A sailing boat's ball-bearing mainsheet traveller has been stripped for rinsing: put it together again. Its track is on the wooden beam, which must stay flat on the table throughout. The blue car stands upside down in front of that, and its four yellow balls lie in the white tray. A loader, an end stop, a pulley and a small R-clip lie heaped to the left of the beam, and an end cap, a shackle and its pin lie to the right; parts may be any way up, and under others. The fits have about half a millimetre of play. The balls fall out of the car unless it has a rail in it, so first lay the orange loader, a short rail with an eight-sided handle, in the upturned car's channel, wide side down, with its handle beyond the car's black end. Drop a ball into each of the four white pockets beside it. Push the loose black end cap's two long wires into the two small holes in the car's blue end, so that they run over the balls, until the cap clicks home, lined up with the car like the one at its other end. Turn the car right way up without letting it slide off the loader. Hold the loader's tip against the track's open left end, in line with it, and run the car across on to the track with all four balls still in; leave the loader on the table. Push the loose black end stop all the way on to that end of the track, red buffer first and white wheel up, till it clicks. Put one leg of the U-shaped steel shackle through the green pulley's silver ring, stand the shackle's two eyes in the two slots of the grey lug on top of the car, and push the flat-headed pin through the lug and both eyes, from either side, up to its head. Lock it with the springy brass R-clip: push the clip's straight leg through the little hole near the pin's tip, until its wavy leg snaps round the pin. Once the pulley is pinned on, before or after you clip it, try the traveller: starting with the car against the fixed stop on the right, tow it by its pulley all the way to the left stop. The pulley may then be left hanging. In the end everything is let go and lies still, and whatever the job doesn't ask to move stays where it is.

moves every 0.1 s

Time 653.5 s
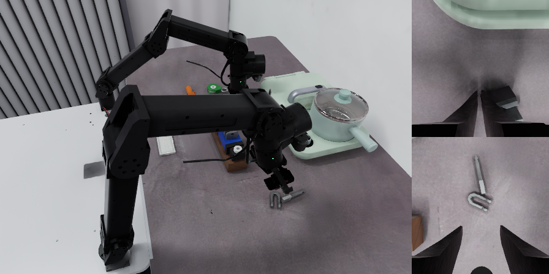C546 R541644350525597506525500403045 L530670454508600501525499403005

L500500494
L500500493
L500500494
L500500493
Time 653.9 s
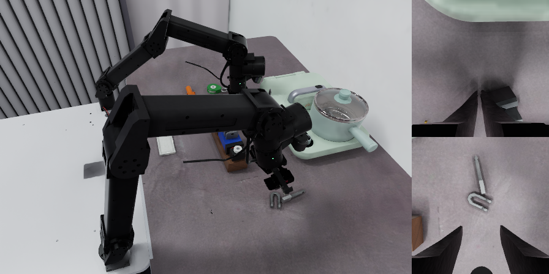C546 R541644350525597506525500403045 L530670452508600501525499403005

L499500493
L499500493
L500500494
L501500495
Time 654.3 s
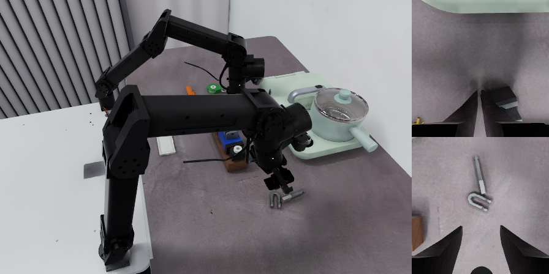C546 R541644350525597506525500403045 L529669449508600501525499403005

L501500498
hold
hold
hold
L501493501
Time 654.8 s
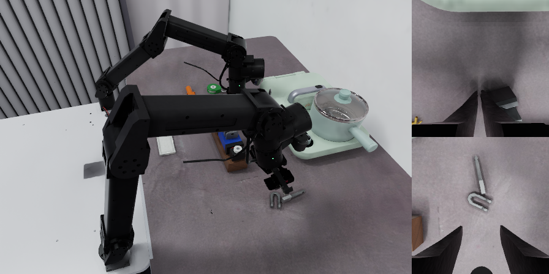C546 R541644350525597506525500403045 L529669449508600501526499403005

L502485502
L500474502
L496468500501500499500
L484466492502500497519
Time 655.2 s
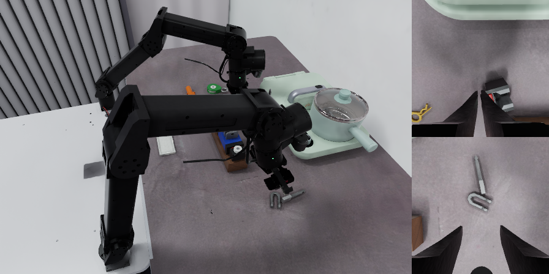C546 R541644350525597506525500403045 L528660449509600501526499403008

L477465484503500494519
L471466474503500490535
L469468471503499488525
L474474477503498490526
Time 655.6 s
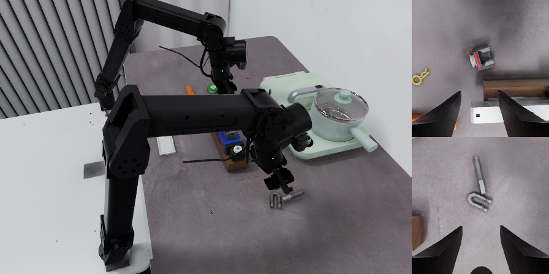C546 R541644350525597506525500403045 L516648439520598504524499403048

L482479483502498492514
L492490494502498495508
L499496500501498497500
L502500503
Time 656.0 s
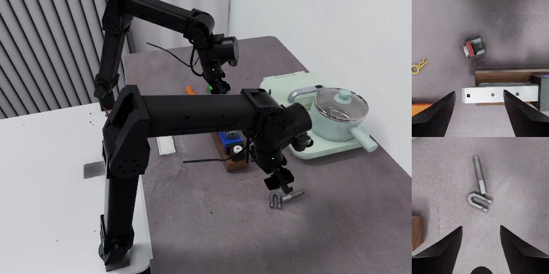C546 R541644350525597506525500403045 L512644435524597505525499403059

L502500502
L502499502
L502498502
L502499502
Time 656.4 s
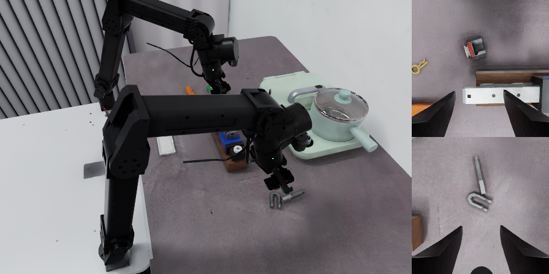C546 R541644350525597506525500403045 L512644435525597505526499403059

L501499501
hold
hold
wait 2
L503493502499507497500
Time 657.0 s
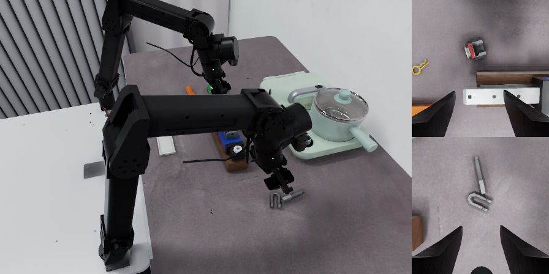C546 R541644350525597506525500403045 L512644436526596506525499403059

L505485504497514493500
L509483507493526486492
L512486507491534482492
L515496507491539479495
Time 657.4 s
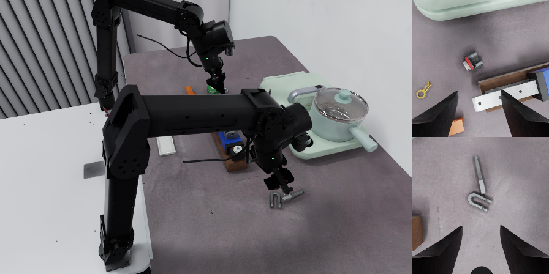C546 R541644350525597506525500403045 L515639441541591489496489401052

L516504505491541478500
L515512504491541477500
L514514503490542477500
L514516503490541476500
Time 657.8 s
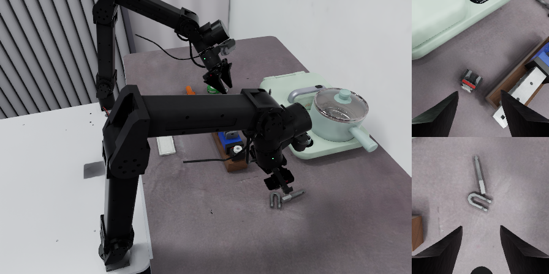C546 R541644350525597506525500403045 L520645445549576457449485415052

L513519503490541476500
L510529502490540477500
L508537502490538477500
L505535500491531481500
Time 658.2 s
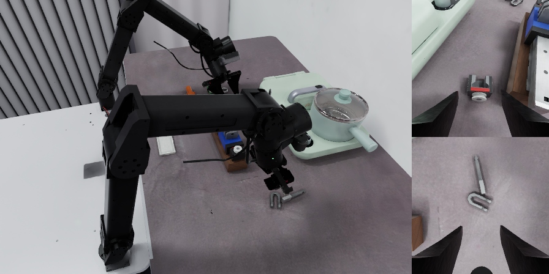C546 R541644350525597506525500403045 L524659449540559430416493447052

L502529499493524485500
L500512497495515491500
L498502495496508495500
L498495495496503498500
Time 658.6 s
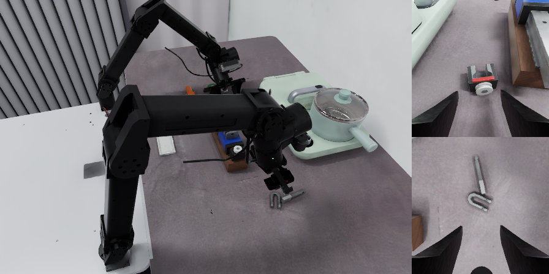C546 R541644350525597506525500403045 L525665450534554423408501460052

L498496496496502499500
L498497496496502499500
L498497496496502499500
L498498497
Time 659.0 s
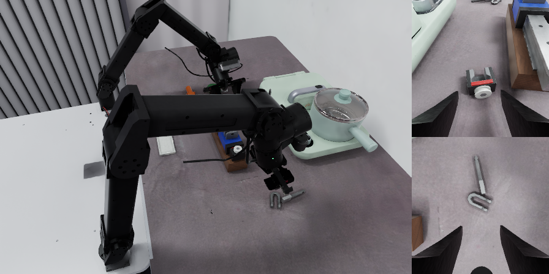C546 R541644350525597506525500403045 L525664449533551421408501462052

L499500498
hold
hold
hold
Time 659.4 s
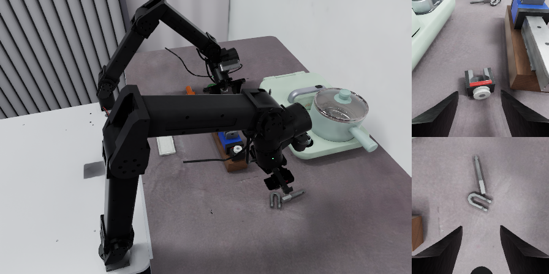C546 R541644350525597506525500403045 L525664449533550420407500462052

hold
L503505492501499501500
L506511485
L507514482
L507514485
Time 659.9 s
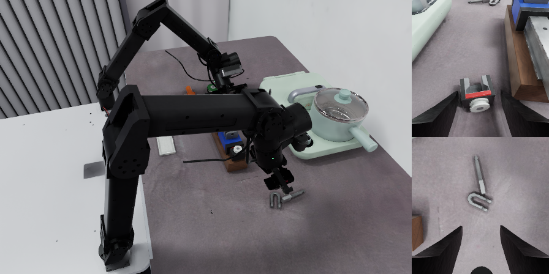C546 R541644350525597506525500403045 L526667443532550420407500463052

L507510490
L506508494
L504506498
L502504500
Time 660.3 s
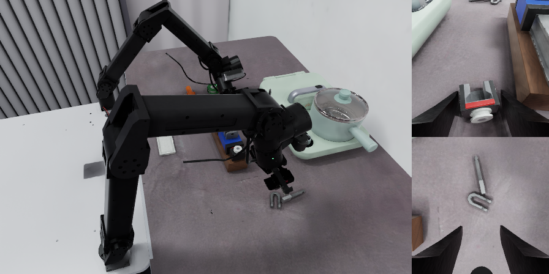C546 R541644350525597506525500403045 L528669440533550420407500462052

L501503501501499500476
L501503501501499500476
L501503501501499501486
L500503501501499501486
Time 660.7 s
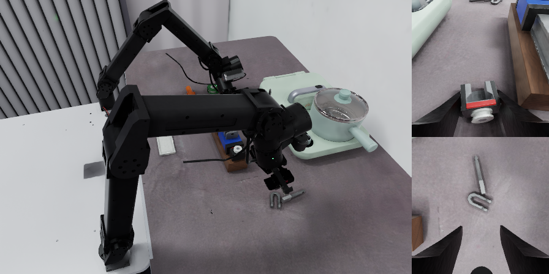C546 R541644350525597506525500403045 L528669440533550420408500462042

L500503501501499500486
L501494501
L501486502
L498470502504500501490
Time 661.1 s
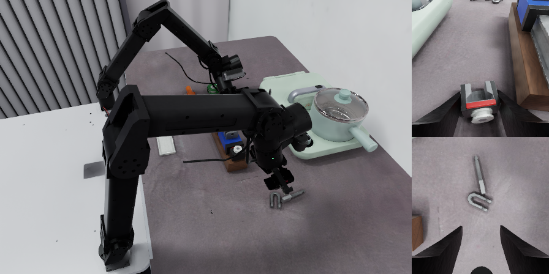C546 R541644350525597506525500403045 L528667441533552421408499461042

L495456500505501499490
L488446500510503499490
L481443500514504501490
L474446502518505503490
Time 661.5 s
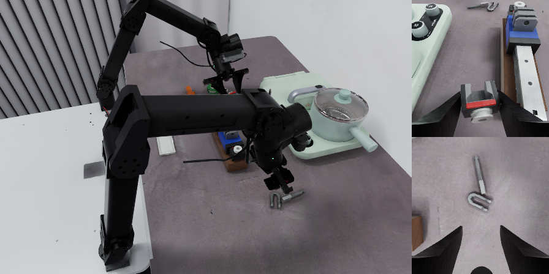C546 R541644350525597506525500403045 L524648441531563429407505464042

L470450502520506504490
L464464503525507506490
L460473504528507506490
L454485506532508507490
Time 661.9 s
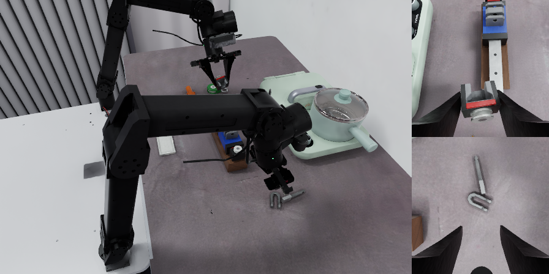C546 R541644350525597506525500403045 L511635443521584451404509474042

L452492507535509507490
L451500508537509507490
L450504509538509507490
L453510510536508506490
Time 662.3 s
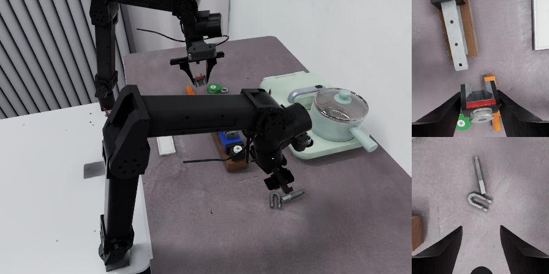C546 R541644350525597506525500403045 L494635445509599493401509491042

L457514510535507506490
L463523509531506504490
L468530508527505503490
L474541507522504502490
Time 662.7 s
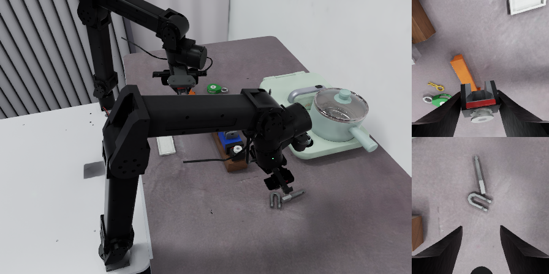C546 R541644350525597506525500403045 L479645447503595531400502503042

L479549506519503501490
L484548504516503500490
L487543503513502500490
L494529501508501499490
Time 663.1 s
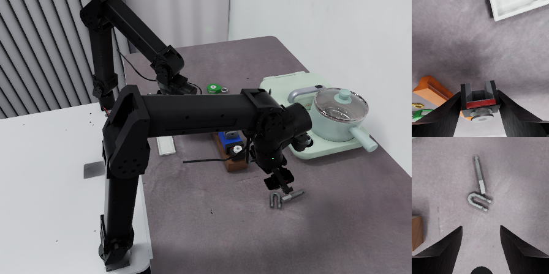C546 R541644350525597506525500403045 L473663448502587548400498508042

L498520501504500498490
L500510501
L500506501
L500502500
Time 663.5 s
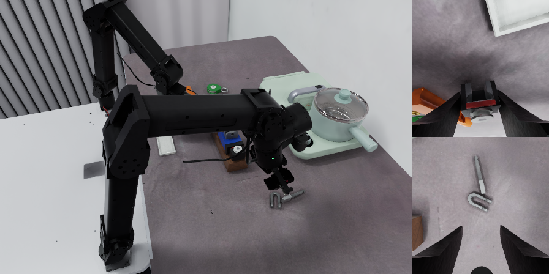C546 R541644350525597506525500403045 L473667448504586551400500508042

L499502500
L499501501
hold
L498501501
L499501500
L499501500
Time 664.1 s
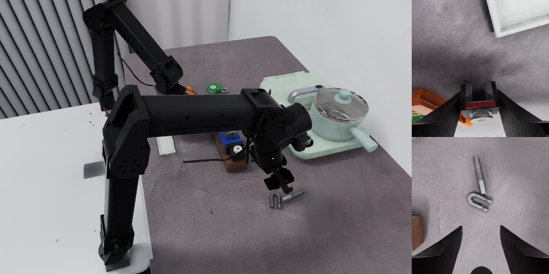C546 R541644350525597506525500403045 L473668448505586551400501509041

hold
hold
L499501499499500501514
L499501499499500501513
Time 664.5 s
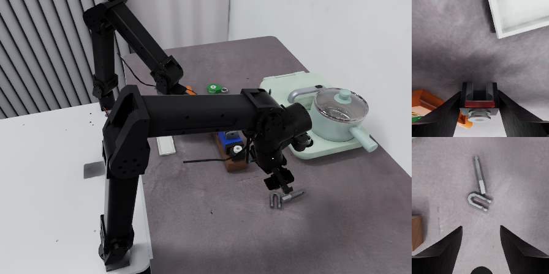C546 R541644350525597506525500403045 L473668448504586550400500508047

L499492496500500501510
L499484492
L499472490495501500500
L498464491490501501500
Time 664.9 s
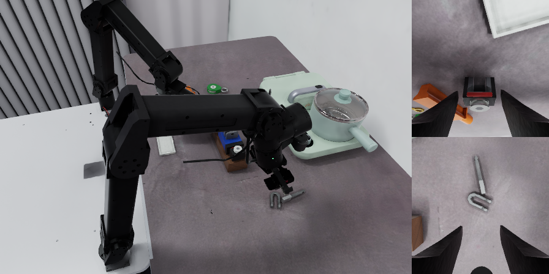C546 R541644350525597506525500403045 L473662445504588546400501508052

L499467500477501502505
L499476507467502504505
L499487510460503504500
L500495506458505503500
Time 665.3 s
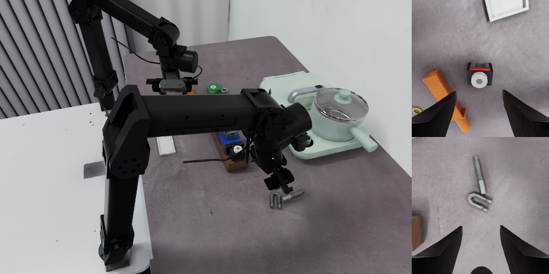C546 R541644350525597506525500403045 L472655449500600507400500504057

L500502504458505503500
L501505504457505502500
L501511502464505501500
L500514500472505500500
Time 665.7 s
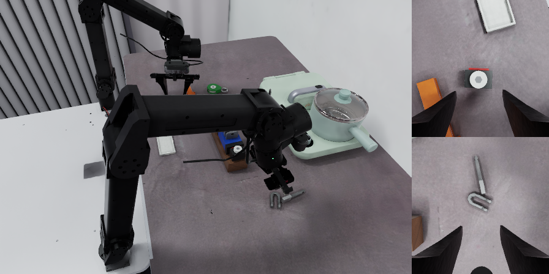C546 R541644350525597506525500403045 L473659452496592460400498506057

L500508497485504498500
L501501497493503498500
L501497497498502498500
L500497497
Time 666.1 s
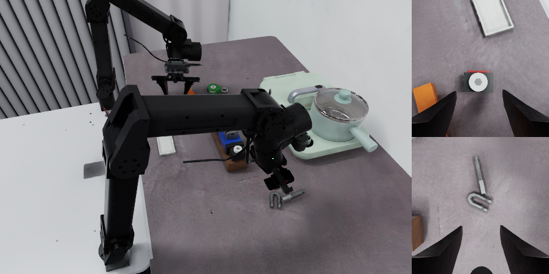C546 R541644350525597506525500403045 L473661452496588452400500508057

L500497498
L500498498
L500498498
L500499499
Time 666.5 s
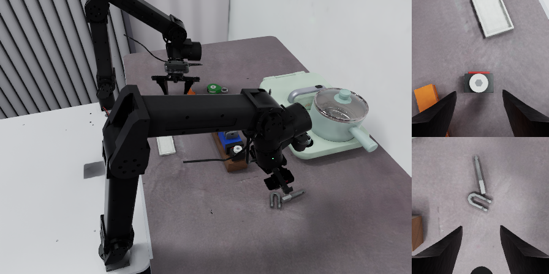C546 R541644350525597506525500403045 L473661451496587452400500508057

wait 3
L500507495
L500515491499500501500
L500519490
L500519491
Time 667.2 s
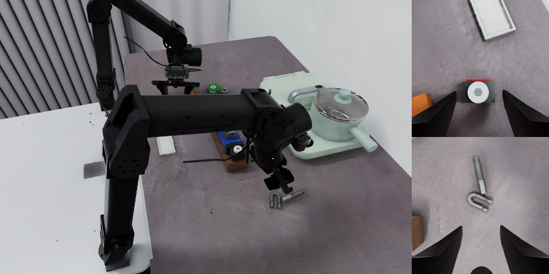C546 R541644350525597506525500403045 L472665448495587451400500510057

L501514493
L501512494
L501507497
L500504499
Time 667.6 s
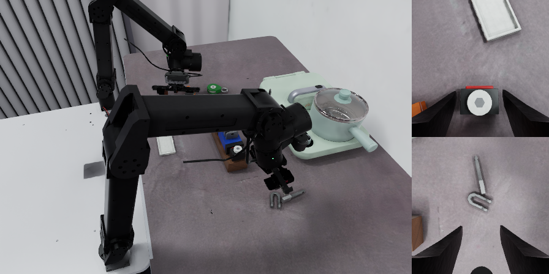C546 R541644350525597506525500403045 L473668447495587451400500509057

L500502500500499500470
L499502500500499500470
L499502500500499500482
L500502500500499501489
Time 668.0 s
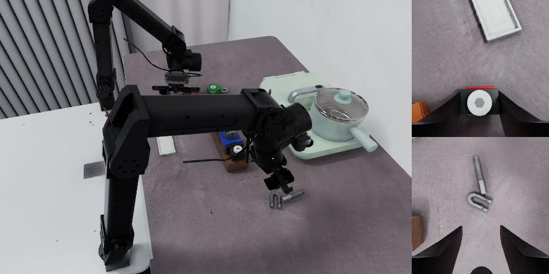C546 R541644350525597506525500403045 L473668446496587451400500509040

L500502500500500501489
L500502500500500500489
L500494501
L500486501
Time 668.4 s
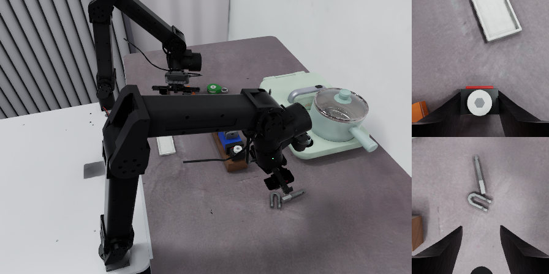C546 R541644350525597506525500403045 L473668446496587450400500509040

L507476502500498500490
L514471503500496500490
L531477505500490500490
L545483507500484501490
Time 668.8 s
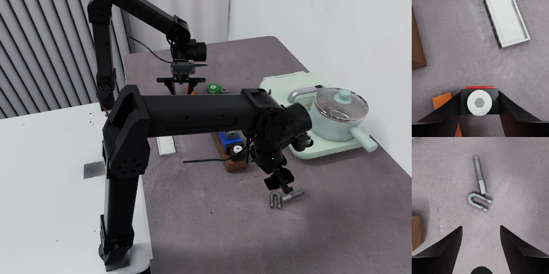C546 R541644350525597506525500403045 L479660447499587451400501504040

L556487508500481501490
L559488509500480500490
L551491504500482500490
L543494500500485500490
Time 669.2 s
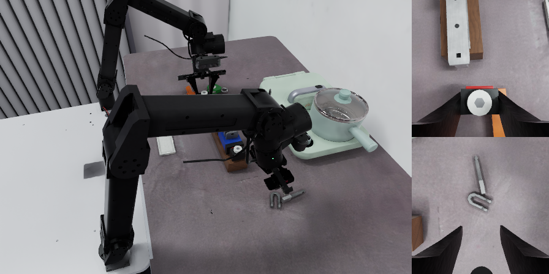C546 R541644350525597506525500403045 L501656450511587452402501479040

L525498495500491501490
L511502492501496501490
L504502496
L503501499
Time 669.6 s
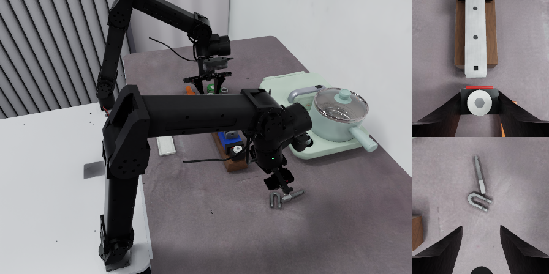C546 R541644350525597506525500403045 L504656447512587452403499474040

L502500502
L502500503
L502500502
L503500502
L502500502
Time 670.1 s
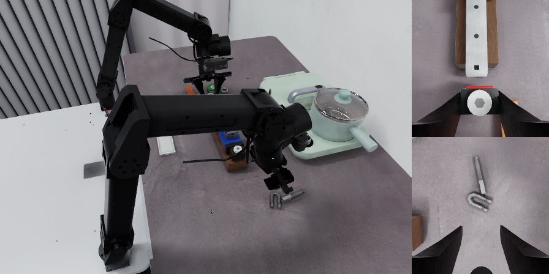C546 R541644350525597506525500403045 L505657447512587453404499474040

L502499501
hold
hold
hold
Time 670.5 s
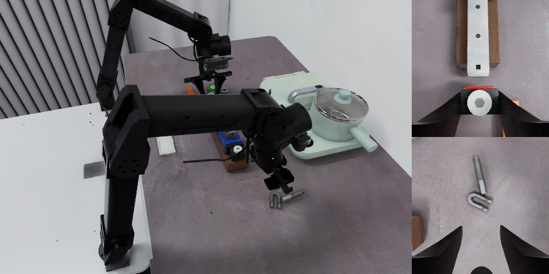C546 R541644350525597506525500403045 L505656447512588453404500474040

hold
L500499499499500499490
L501499497
L501499495498500498490
L501498494
L501497492498501498490
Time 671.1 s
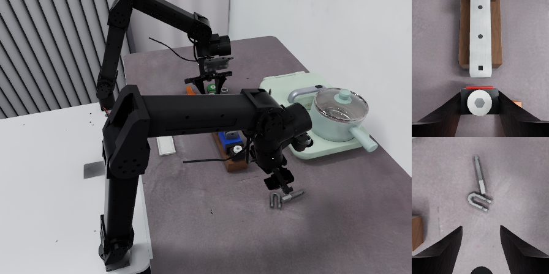C546 R541644350525597506525500403045 L506657447514587453404501473040

L501497491497501498490
L502497490498501498490
L502498490
L502498492
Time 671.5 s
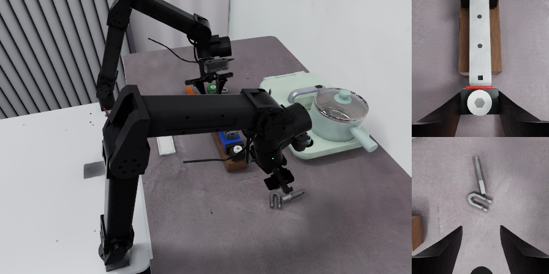C546 R541644350525597506525500403045 L506656444515587452403502474040

L502499493
L503500492
L503500492
L503499492
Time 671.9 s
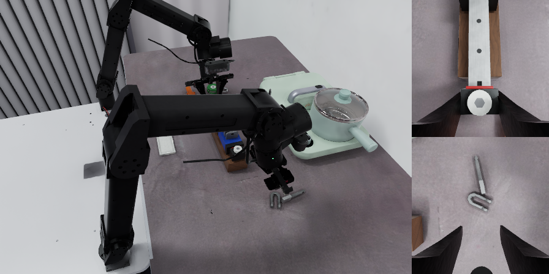C546 R541644350525597506525500403045 L507656443514587453404502473040

L503500493
L503500494
L503500494
L502500497
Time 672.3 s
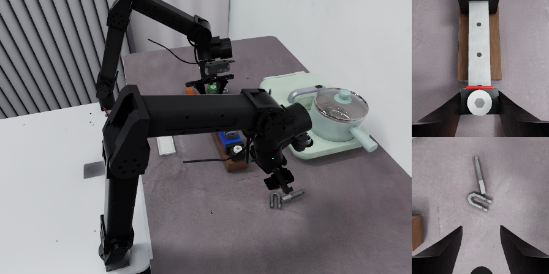C546 R541644350525597506525500403045 L507656442515587452404502474040

L502500498
L502500498
L502500498
L502500498
L502500498
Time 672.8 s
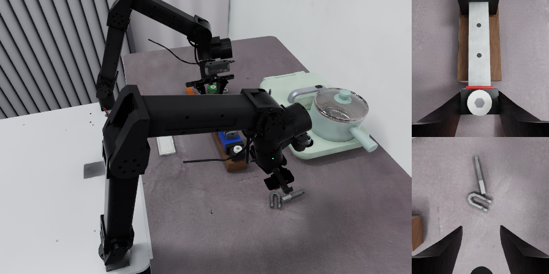C546 R541644350525597506525500403045 L507656442515586452404502474040

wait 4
L502500498
L502500496
L503500494
L503500493
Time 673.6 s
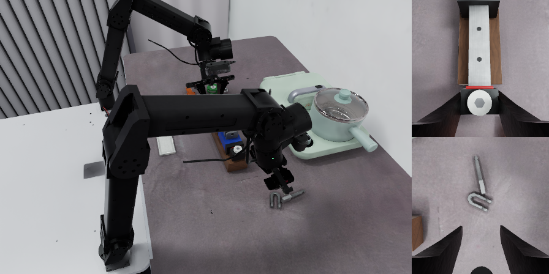C546 R541644350525597506525500403045 L507656440515586452404502473040

L503500492
L503500492
L503500494
L502500495
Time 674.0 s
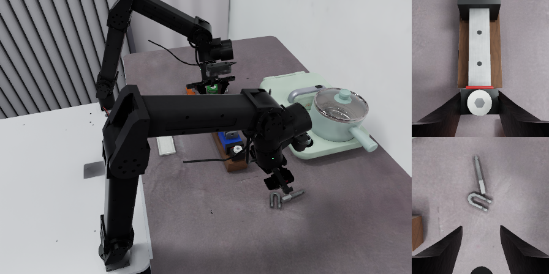C546 R541644350525597506525500403045 L508656439515587453404502473040

L502500495
L502500495
L502500496
L502500495
L502500495
L502500496
L501499498
L501498500500501500490
L501498500
hold
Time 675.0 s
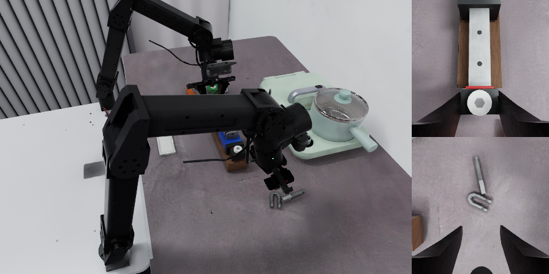C546 R541644350525597506525500403045 L508656439514587453404501473040

L500498500500500499514
L500498500500500499514
L500498500500500499511
L495500501
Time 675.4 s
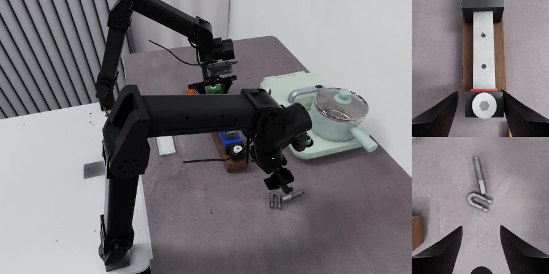C546 R541644350525597506525500403045 L509656439516587453404504474052

L495500501
L496501501
L497501501
R501497501499493501486
